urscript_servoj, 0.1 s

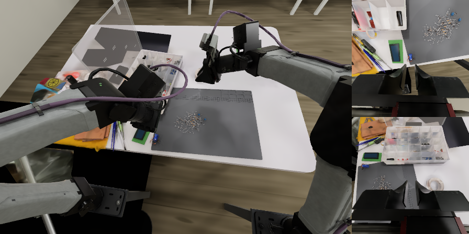R joints 21 127 100 -16 -51 -36, 472 -7 123, 16 89 -43, 98 -18 0, 22. L joints -36 84 61 -45 -10 -23, 251 142 108, 39 -8 -92, -20 -98 0, 25. Camera 62 2 564, 45 12 -89, 13 -99 -7
servoj([0.3613, 2.2131, 1.7420, -0.2792, -0.8865, -0.6241]) # right
rq_move(190) # right
servoj([-0.6363, 1.4739, 1.0691, -0.7908, -0.1665, -0.4072]) # left
rq_move(181) # left

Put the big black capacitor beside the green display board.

rq_move(192) # right
servoj([-0.5062, 1.7147, 1.2713, -0.7485, -0.1281, -0.3001]) # left
rq_move(180) # left
